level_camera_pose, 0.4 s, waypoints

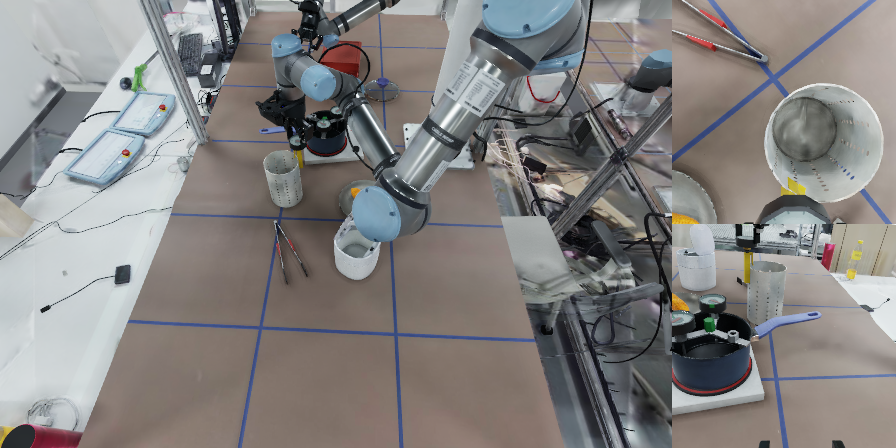R -142 791 1431, -21 53 -82, -98 -12 17, 44. L -129 761 859, -1 100 0, -75 0 66, 56. Camera 1017, 0 82 57, 100 0 0
R465698608479553418402488517044 L468690465499600500425500566056

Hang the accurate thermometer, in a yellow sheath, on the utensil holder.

R465698608479554418402488517045 L468696465500600499425500566016
